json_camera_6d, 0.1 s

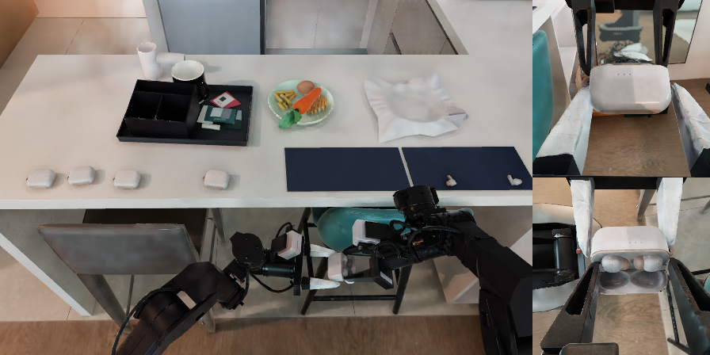R 168 177 757, -72 37 59, 11 -77 63, 54. L 139 185 769, 99 5 -11, -11 77 -63, 60. Camera 749, 1 -62 -79
{"right": {"position": [0.168, 0.177, 0.757], "rotation": [-0.686, -0.516, -0.513, 0.110, -0.771, 0.627], "gripper": 0.054}, "left": {"position": [0.139, 0.185, 0.769], "rotation": [-0.055, -0.638, -0.768, -0.111, 0.769, -0.630], "gripper": 0.060}}

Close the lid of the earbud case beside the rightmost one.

{"right": {"position": [0.168, 0.177, 0.757], "rotation": [-0.686, -0.516, -0.513, 0.110, -0.771, 0.628], "gripper": 0.051}, "left": {"position": [0.139, 0.185, 0.770], "rotation": [-0.055, -0.638, -0.768, -0.109, 0.768, -0.631], "gripper": 0.019}}
